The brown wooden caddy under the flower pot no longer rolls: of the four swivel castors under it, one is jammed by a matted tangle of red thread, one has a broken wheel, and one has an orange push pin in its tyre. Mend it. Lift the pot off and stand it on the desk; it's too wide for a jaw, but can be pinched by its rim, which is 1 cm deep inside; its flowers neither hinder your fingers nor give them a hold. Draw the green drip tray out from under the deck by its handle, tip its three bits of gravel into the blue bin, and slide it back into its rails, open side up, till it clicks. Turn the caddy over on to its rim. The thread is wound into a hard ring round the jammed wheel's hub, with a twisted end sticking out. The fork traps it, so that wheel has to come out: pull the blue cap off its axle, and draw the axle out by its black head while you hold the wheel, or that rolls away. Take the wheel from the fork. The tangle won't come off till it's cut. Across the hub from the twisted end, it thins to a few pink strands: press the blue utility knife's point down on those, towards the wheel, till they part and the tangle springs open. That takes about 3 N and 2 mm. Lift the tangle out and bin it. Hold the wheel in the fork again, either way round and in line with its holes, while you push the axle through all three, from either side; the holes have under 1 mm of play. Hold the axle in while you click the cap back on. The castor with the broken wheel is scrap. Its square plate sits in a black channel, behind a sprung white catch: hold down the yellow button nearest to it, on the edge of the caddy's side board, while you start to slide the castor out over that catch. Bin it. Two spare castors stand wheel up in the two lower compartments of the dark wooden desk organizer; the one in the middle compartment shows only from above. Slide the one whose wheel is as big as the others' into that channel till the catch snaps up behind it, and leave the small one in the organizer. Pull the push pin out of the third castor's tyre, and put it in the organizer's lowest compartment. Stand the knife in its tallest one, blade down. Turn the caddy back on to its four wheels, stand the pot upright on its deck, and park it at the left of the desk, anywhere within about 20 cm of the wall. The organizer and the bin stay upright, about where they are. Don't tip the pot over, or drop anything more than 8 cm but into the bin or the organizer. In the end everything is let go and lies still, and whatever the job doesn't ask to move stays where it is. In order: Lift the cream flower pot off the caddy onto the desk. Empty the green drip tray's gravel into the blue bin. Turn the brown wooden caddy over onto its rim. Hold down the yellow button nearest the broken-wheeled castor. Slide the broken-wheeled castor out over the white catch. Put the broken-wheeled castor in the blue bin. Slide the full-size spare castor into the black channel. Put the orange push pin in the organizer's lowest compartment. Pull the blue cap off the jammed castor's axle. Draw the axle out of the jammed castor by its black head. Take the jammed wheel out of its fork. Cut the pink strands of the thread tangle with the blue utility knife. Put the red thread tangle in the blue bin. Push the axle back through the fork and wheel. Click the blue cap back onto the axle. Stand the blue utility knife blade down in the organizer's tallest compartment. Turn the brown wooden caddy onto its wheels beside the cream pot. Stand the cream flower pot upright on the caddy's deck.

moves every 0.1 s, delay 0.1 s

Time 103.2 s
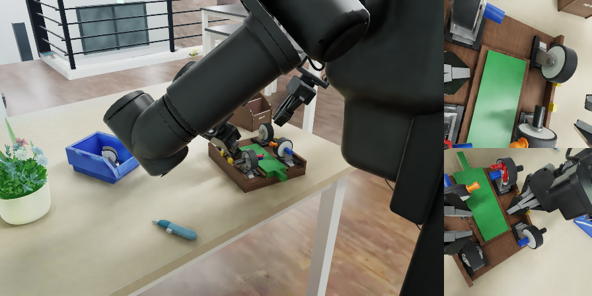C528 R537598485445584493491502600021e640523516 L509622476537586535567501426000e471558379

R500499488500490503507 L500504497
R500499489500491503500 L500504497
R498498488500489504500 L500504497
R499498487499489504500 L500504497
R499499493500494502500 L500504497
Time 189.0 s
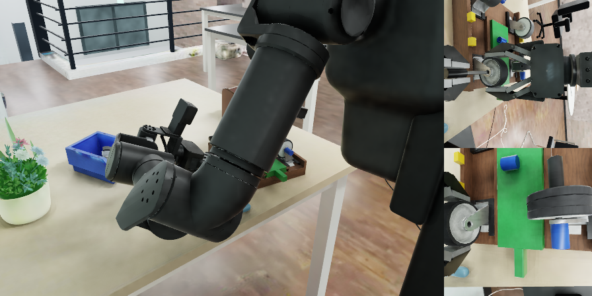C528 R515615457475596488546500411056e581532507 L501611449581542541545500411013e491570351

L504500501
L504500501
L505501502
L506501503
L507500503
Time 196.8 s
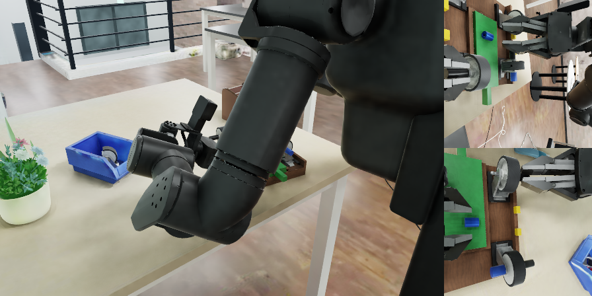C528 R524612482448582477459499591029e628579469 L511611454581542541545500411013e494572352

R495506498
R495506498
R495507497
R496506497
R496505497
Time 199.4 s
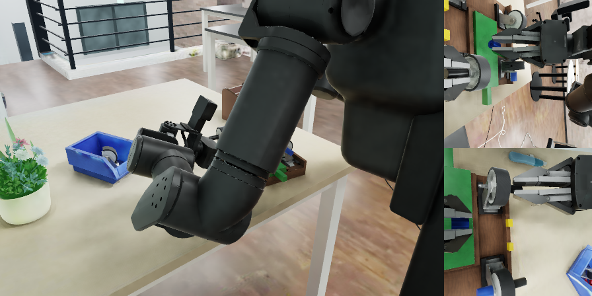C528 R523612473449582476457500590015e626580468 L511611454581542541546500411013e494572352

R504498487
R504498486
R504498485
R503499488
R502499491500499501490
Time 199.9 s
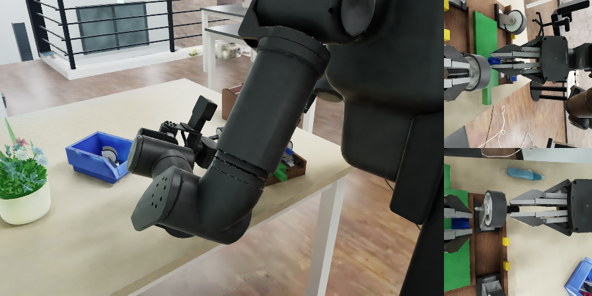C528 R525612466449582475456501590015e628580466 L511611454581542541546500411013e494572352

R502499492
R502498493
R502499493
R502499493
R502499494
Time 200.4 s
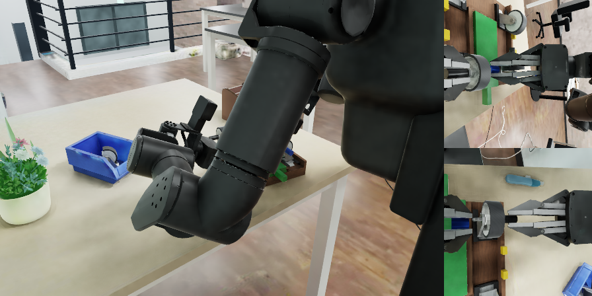C528 R526612463449582474455501589015e629580464 L511611454581542541546500411013e494572352

R501498497
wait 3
R499500500
R498501500
R497501499
R496500499
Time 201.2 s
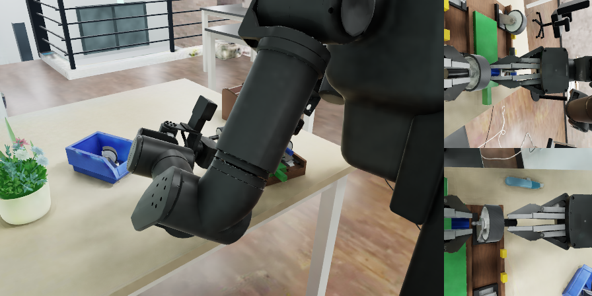C528 R526612462449582474455501589015e629580463 L511611454581542541546500411013e494572352

R494500498
R493500498
R493500497
R494500498
R494500498
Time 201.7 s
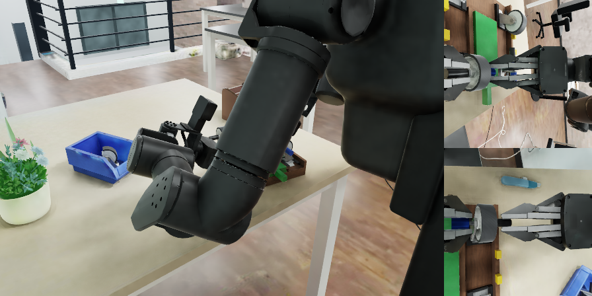C528 R524612461449582474455501589015e627581463 L511611454581542541546500411013e494572352

R493500497
R495499498
R498500499
R498499499
R498499499
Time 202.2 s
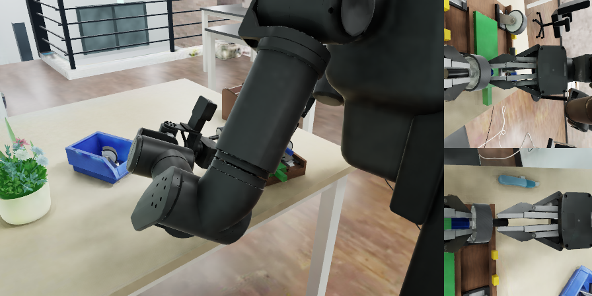C528 R522612460449582474455501590015e625581463 L511611454581542541546500411013e494572352

R498499499
R498499499
R498499499
hold
R498499500500499500518 L501500500500501500518
R498499500500499500518 L501500500500501500518
R499499500500499500516 L501500500500500500515
R500501499500500500505 L498499501500500500505
L498499501
L498499501
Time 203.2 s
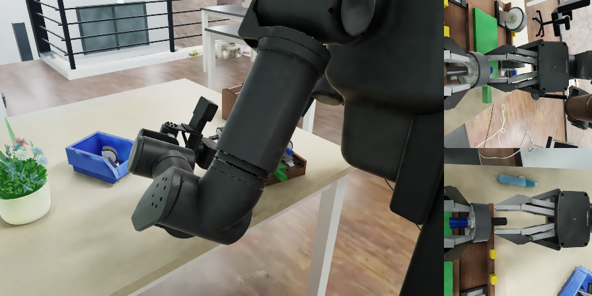C528 R522611460449582474455500589032e625581465 L512611453581542540545499411029e493572352

L498498502
R503488501 L487492496
R507476503 L475486490
R506471502500499501500 L466483486501497501530
R505475498499499501500 L467484485501495501530
R505476496498499501500 L469484483500495501521
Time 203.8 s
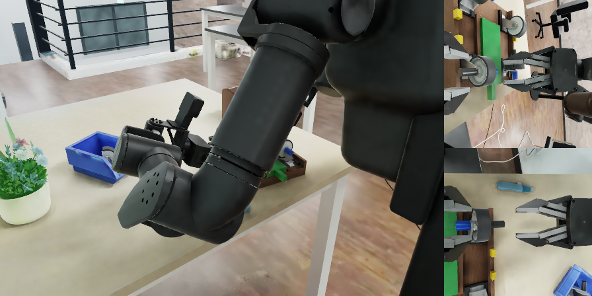C528 R524604460450582473455502589032e624580468 L503606449581542542546499411046e491569349

R504483498e497500500 L478488488500496501506
R501492488497500502500e500505484 L478488488500495501539
R500499473493500502500 L474485486500494500538
R500499467491499502500 L468483483500493501528
R500498476493499502500 L478488488500496501510
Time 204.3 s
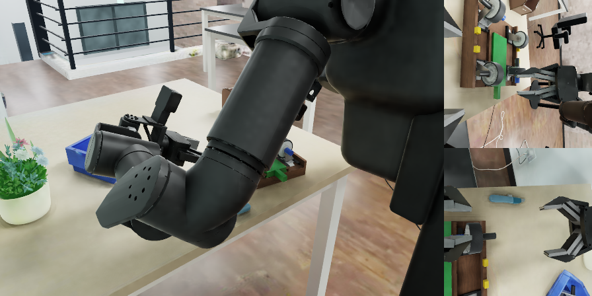C528 R525598453448579467454507589032e623581465 L491600442577542549554499416091e488563341

R497503479495499502500 L478488488500496501500
R494508478496499501500 L474485486501494500500
R493512474495499501500 L468483482500493501500
R496508482496500500500e501503474 L478489487500495501500
R493515484e499502475 L489495495
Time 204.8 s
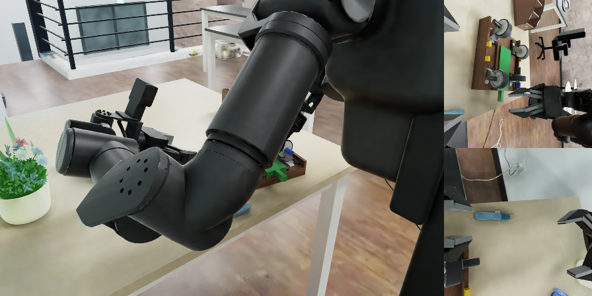C528 R523601442446574460452512587032e624583454 L479593435572542555561500421097e487558335

R487521483 L497498499
R487523481 L498498500
R492514487 L498498500
R494512490 L498498501
R493512491e499500500 L498498501
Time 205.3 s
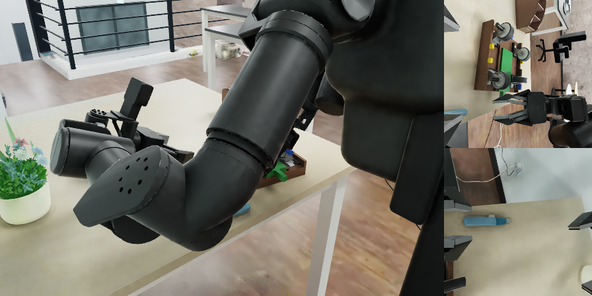C528 R518609435446574459453513587032e622584445 L478593434571543556562500421097e487557334

R494512490e499500503 L499498501
R495510494 L499498501
R497508495 L498498501
R497506495 L498499500
R497505495 L498499500
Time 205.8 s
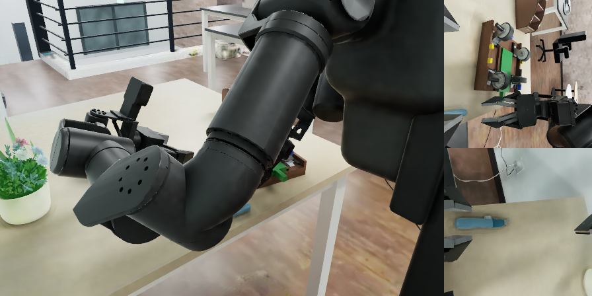C528 R515614431446574459453513587032e621584444 L478593434571543556562500422097e487557334

R497505495e499500508 L499498501
R497505496e500500510 L499498501
R498505499
R499504498
R500502499
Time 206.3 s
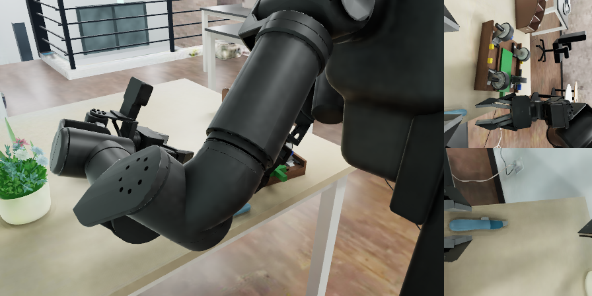C528 R513616429446574459453514587032e620584445 L478593434571543556562500422097e487557334

hold
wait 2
R498510498
R496518497
R497520496499501500500
R498512498
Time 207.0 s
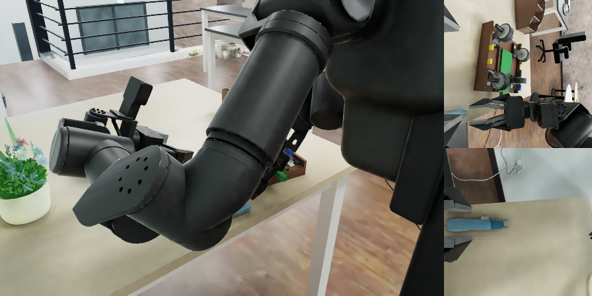C528 R512620428446574459452513587032e621584444 L478592434571543556562500422097e487557334

R499510498e500500509
R497509498e498500513
R498510501
R498507500
R498506499
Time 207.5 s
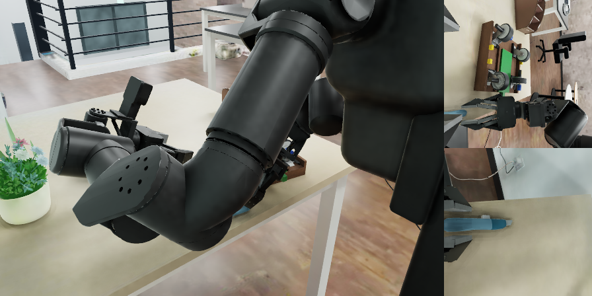C528 R511625427446573459453514587032e621584446 L478592434571543556562500422097e487557334

R497505499
R498506499e498500510
R498506499e498500512
R500505502
R500502501
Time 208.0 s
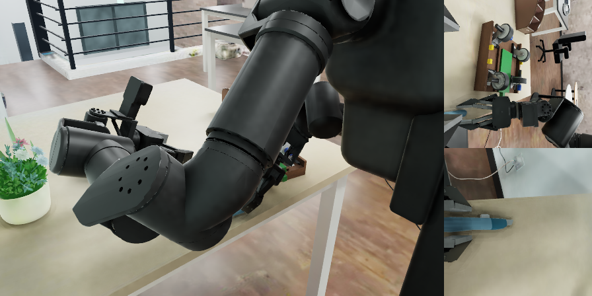C528 R510628426446573459453514587032e620584448 L478592434571543556562500422097e487557334

hold
R500501501501500499468
R500501500501500499468
R500500500500500500479
R500500501500500500482
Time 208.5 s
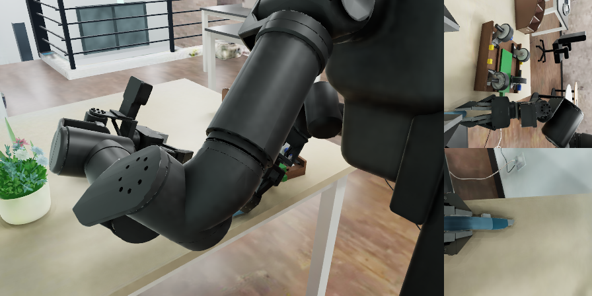C528 R510628426446574459453514587020e620584448 L478592434571543556562500422097e487557334

R500500501500500500482
R500500501500500500482
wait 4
R500486502
R499472503
R497455506
R499447508502500501490
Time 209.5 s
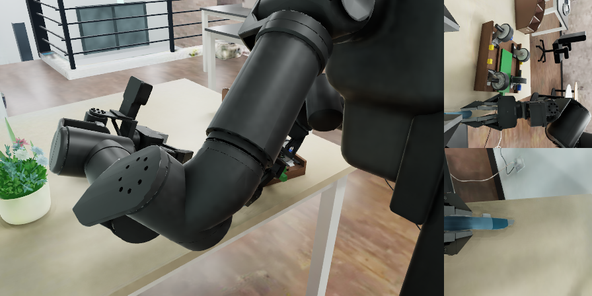C528 R511619428447574459454516587020e618583453 L478592434571543556562500422097e487557334

R510451518504498502490e491495536
R519459525504496502490e502492544
R525474531505496501490
R523480527505497501490
R524485525505497500490
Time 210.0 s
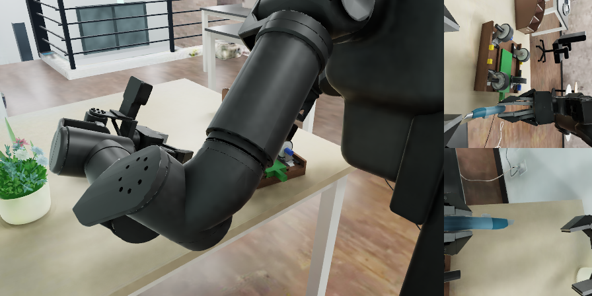C528 R520602439449577461449510586020e618580468 L478592434571543556562500422097e487557334

R515488517503498501490
R516489518503498500490
R521487520503497500490
R523484526504497500490
R516489517503498500490
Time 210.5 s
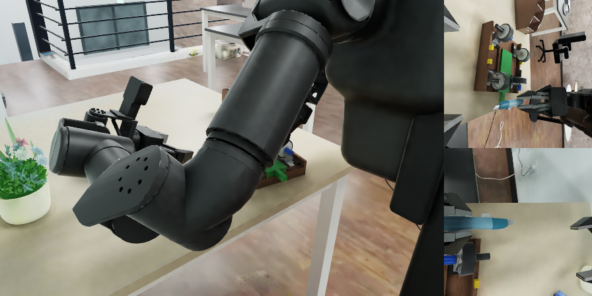C528 R529597448451579462445506584020e625576478 L478592434571543556562500422097e487557334

R515489518504499501490e516492509
R520487521504497500490e521490510
R524486525504497500490
R515491517503499500490
R514491518504498500490
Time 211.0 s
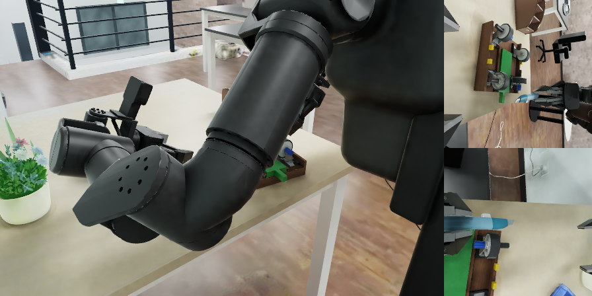C528 R538591458453581465442501581020e635570485 L478592434571543556562500422097e487557334

R517489523506495500490
R517488527507496500490
R514489528507495499490
R513489531509493499490
R508492527508495500490
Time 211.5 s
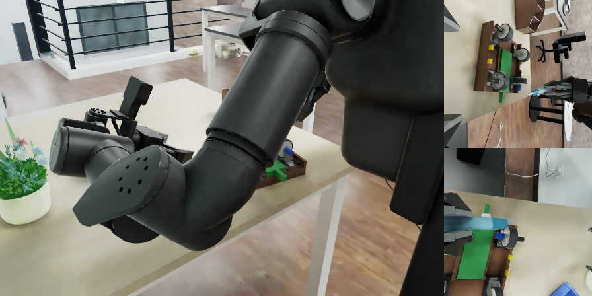C528 R546586469457585469434494575020e643562491 L478592434571543556562500422097e487557334

R505494528509493499490e508487509
R504493533512490499490
R501495527510495499490
R500496526510494499490
R499495531513490499490
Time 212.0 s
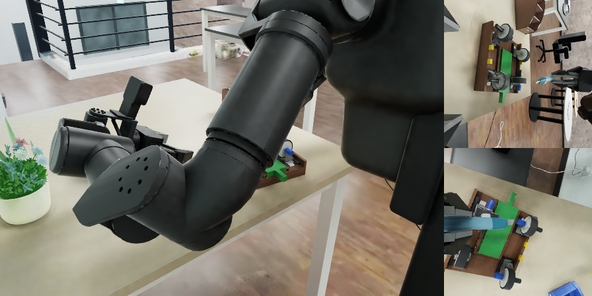C528 R548583483462590479424482562020e647554497 L478592434571543556562500422097e487557334

R500496525509494499490
R500496525509493499490
R500495531512489498490
R500496526509494499490
R499495526510494499490e502483510
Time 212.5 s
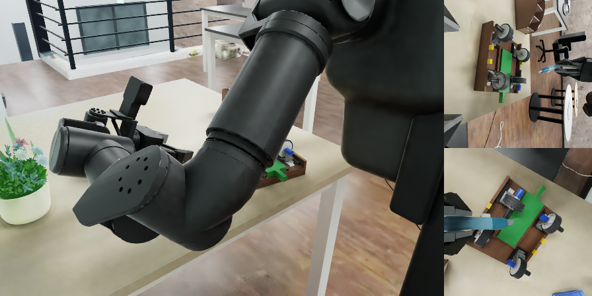C528 R548581497466594491415474546020e649546502 L478592434571543556562500422097e487557334

R499495531513490499490e503479511
R500496525510494499490
R500496525509494499490
R499495531512489498490
R499496526509494499490
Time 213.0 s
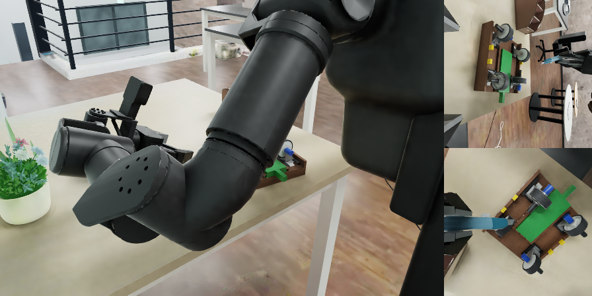C528 R547579508468595502409469528020e649541505 L478592434571543556562500422097e487557334

R497496525510494499490
R495496530513489499490
R493494538515488499490
R491494538515489499490
R487494536515489498490
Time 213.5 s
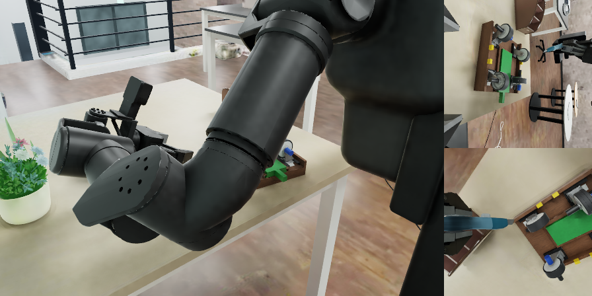C528 R545577524468593517406467504020e647537508 L478592434571543556562500422097e487557334

R484494534515488498490
R481494532515488499490
R479494532515488499490
R486496519509493500490
R485496518509493500490
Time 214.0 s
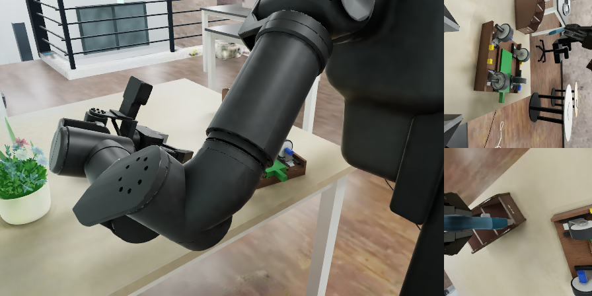C528 R537575540466588533407472477020e640535512 L478592434571543556562500422097e487557334

R480496524512490499490
R485497518508493499490
R485496519509493499490
R479496524513490499490
R484497517509493499490
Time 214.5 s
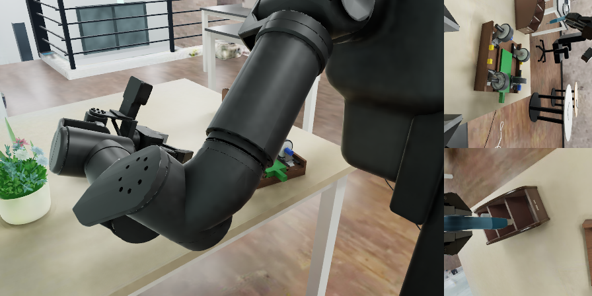C528 R528573552460580545412481457020e632534514 L478592434571543556562500422097e487557334

R484497517509493499490
R479496524512489499490
R485497517508493499490
R485496519509493499490
R479496524513489498490
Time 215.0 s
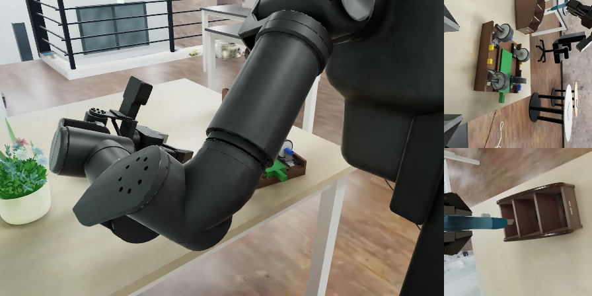C528 R521571561455573552419491442020e625532516 L478592434571543556562500422097e487557334

R485497517509493499490
R489510510505496500490
R489525511506495499490
R494537506503497499490
R498540500
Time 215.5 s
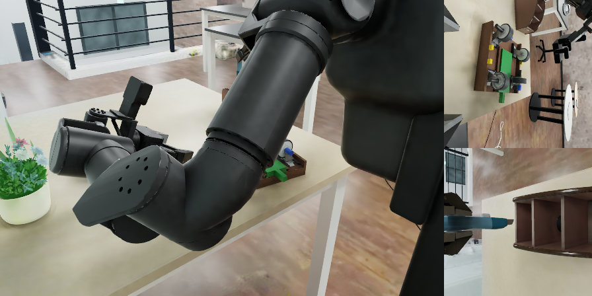C528 R515578569450566556425499434020e620533517 L478592434571543556562500422097e487557334

R500539498
R500528497
R500523498
R499521499
R499522497
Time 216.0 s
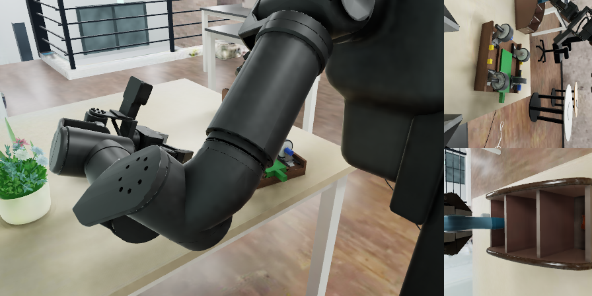C528 R515590569450567556425499434020e620537515 L478592434571543556562500422097e487557334

R499517498
R499513498
R499511499
R499510498
R499508499
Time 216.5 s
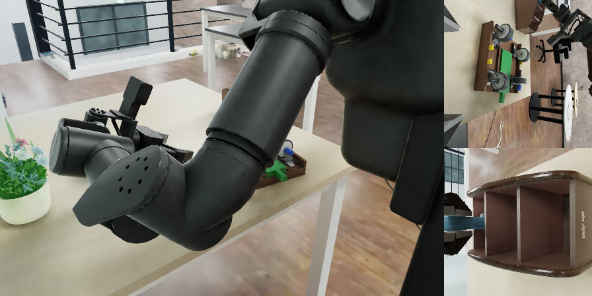C528 R515597568451567556425499434020e619540514 L478592434571543556562500422097e487557334

R499508499
R499508499
R499508498
R499505498
R499502498
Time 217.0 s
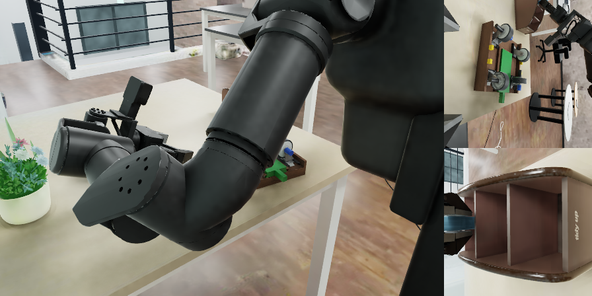C528 R515600568451567555425499434020e619541513 L478592434571543556562500422097e487557334

hold
hold
hold
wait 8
R500500500500500500514
R500500500500500500511
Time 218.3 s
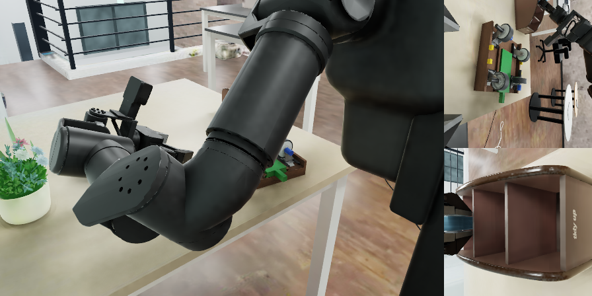C528 R515601568451567555425499434020e619541513 L478592434571543556562500422097e487557334

R500500500500500500510
hold
hold
hold
hold
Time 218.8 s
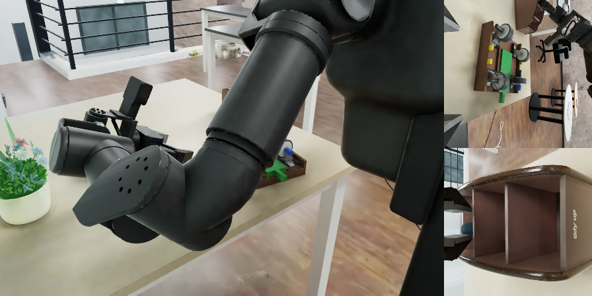C528 R515601568450567555425499434030e619541513 L478592434571543556562500422097e487557334

R504488496
R508475491
R509474482498501498510
R507480473495502496510
R504487473495501497507
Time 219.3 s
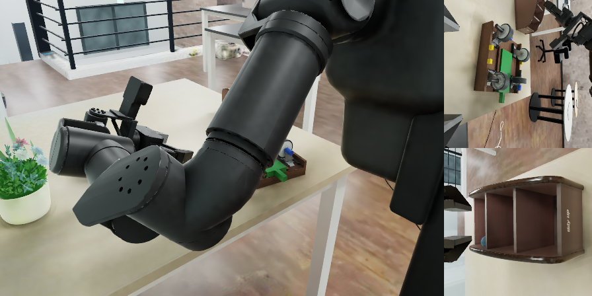C528 R518594562453570554424499435035e622539514 L478592434571543556562500422097e487557334

R503493474494502496517
R504499469492503494516
R500500463491502495511
R499499477495501497500
R500501477495502497516
